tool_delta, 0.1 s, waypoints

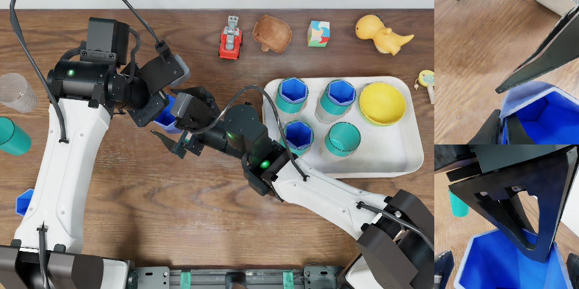R -93 656 287, -88 17 45, 42 -17 89, 87. L -104 648 314, 37 87 33, 58 6 -81, 6. Camera 906, 1 95 32, 100 -1 0

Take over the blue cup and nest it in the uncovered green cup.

R503502501499501502501 L500500500501500498494
